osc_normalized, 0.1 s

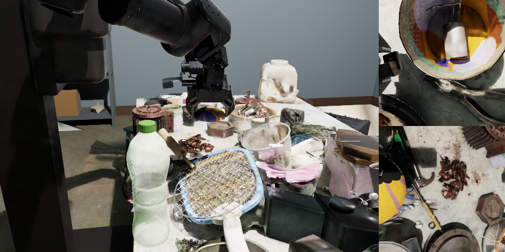R 334 -281 202, 9 50 -86, 98 -17 0, 87. L 380 175 51, 5 13 -99, 15 98 14, 29. Camera 133 -1102 476, 16 92 -34, 99 -17 1

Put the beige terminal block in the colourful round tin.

[0.000, 0.000, 0.000, 0.000, 0.000, 0.000, 0.14, 0.001, 0.000, 0.041, 0.000, 0.000, 0.000, 0.62]
